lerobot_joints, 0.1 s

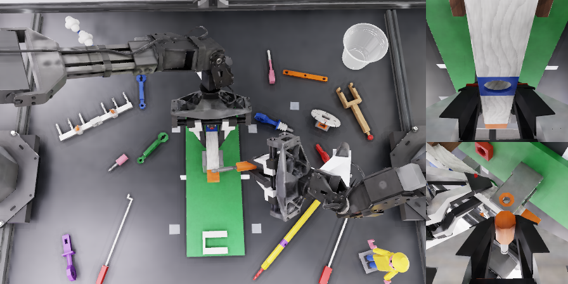R joints 18 3 45 99 -40 65, 2 -73 104, 46 62 -63, -77 -8 -63, 16. L joints 19 35 -9 -29 77 -62, 62 2 65, -49 0 -87, 3 -100 -1, 24. Camera -156 -7 800, 29 1 -96, -1 -100 -1
{"right_j1.pos": 18.0, "right_j2.pos": 2.7, "right_j3.pos": 45.2, "right_j4.pos": 99.3, "right_j5.pos": -40.2, "right_j6.pos": 65.0, "right_grip.pos": 26, "left_j1.pos": 19.4, "left_j2.pos": 34.8, "left_j3.pos": -9.0, "left_j4.pos": -28.5, "left_j5.pos": 76.7, "left_j6.pos": -62.0, "left_grip.pos": 39}

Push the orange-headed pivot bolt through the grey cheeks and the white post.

{"right_j1.pos": 19.9, "right_j2.pos": 2.6, "right_j3.pos": 46.5, "right_j4.pos": 104.6, "right_j5.pos": -47.9, "right_j6.pos": 62.9, "right_grip.pos": 0, "left_j1.pos": 19.4, "left_j2.pos": 34.8, "left_j3.pos": -9.0, "left_j4.pos": -28.5, "left_j5.pos": 76.7, "left_j6.pos": -62.0, "left_grip.pos": 0}
